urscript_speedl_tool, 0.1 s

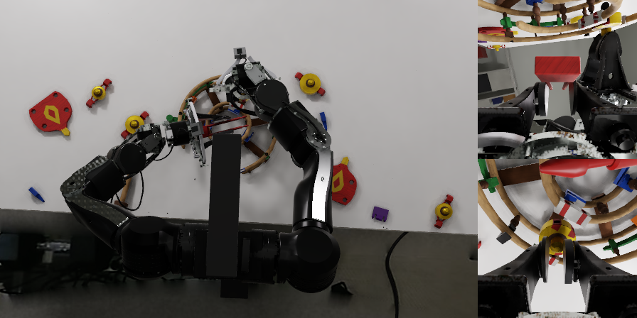R 11 1470 398, -1 98 18, -100 0 -6, 16. L -27 1411 295, 95 21 25, -22 -15 96, 27. Camera 1560, 0 99 15, 100 0 0

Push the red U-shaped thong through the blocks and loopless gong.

speedl(in_tool([0.000, 0.000, 0.000, 0.00, 0.00, 0.00]), a=5) # right
rq_move(255) # right
speedl(in_tool([0.029, -0.023, 0.035, -0.32, 0.38, 0.09]), a=5) # left
rq_move(255) # left
